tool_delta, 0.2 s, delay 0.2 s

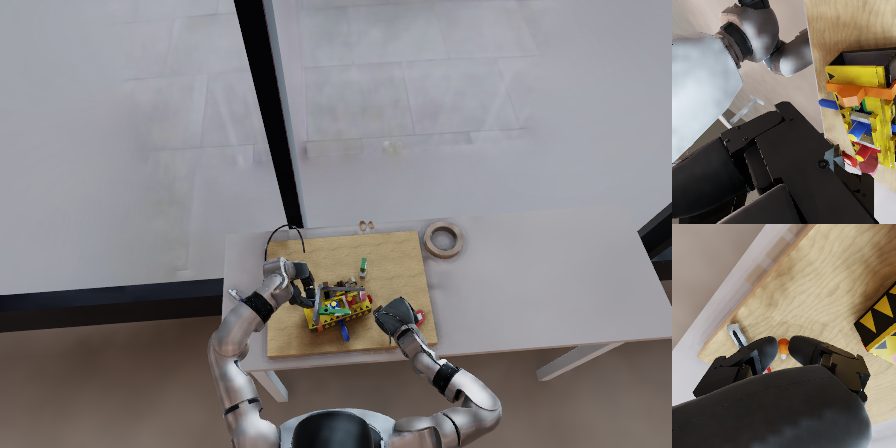R 122 1117 340, 19 96 18, -74 2 67, 9, tips -10 68 124, -10 86 122, -47 34 57. L -87 1004 353, 54 54 -65, 21 66 72, 15, tips 23 67 119, 27 89 124, 51 33 44. Camera 1173, -2 87 49, 100 2 0

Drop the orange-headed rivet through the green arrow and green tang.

R497502497499499501491i500500500 L500500500500500500485t500500500i500500500
